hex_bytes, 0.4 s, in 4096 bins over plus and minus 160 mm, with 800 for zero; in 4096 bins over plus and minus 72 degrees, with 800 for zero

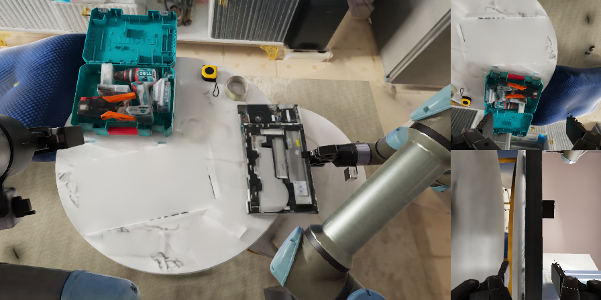R 338 949 369, -100 4 -8, -4 -100 0, 54. L -240 462 195, -10 88 46, -98 -1 -19, 87. Camera 963, 8 92 38, 100 -9 0

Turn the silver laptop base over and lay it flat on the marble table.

7FF80383F7DC8017FCDF2800800800800800800002
